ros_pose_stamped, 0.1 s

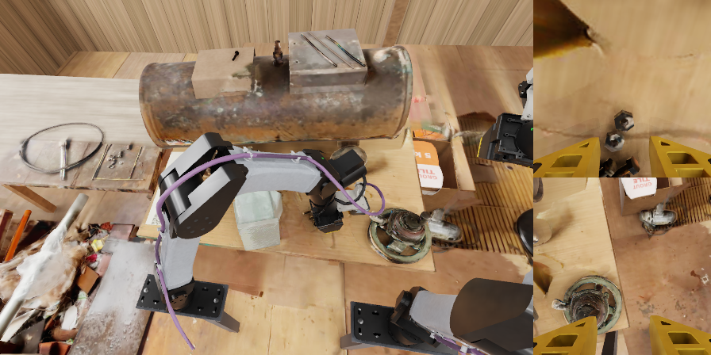R 254 -350 297, 43 -10 -90, -20 -98 1, 29. L 230 -92 20, 3 -23 -97, -96 -26 4, 27. Camera -90 -20 694, 54 14 -83, 14 -99 -7
right_pose: {position: {x: 0.2543, y: -0.3499, z: 0.2970}, orientation: {x: 0.969, y: -0.097, z: 0.225, w: 0.027}}
right_gripper: {position: 0.0291}
left_pose: {position: {x: 0.2303, y: -0.0916, z: 0.0204}, orientation: {x: 0.791, y: -0.601, z: 0.080, w: 0.084}}
left_gripper: {position: 0.0268}

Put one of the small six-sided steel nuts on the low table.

right_pose: {position: {x: 0.2542, y: -0.3498, z: 0.2972}, orientation: {x: 0.969, y: -0.097, z: 0.224, w: 0.027}}
right_gripper: {position: 0.0290}
left_pose: {position: {x: 0.2336, y: -0.0870, z: 0.0126}, orientation: {x: 0.796, y: -0.596, z: 0.084, w: 0.068}}
left_gripper: {position: 0.0273}
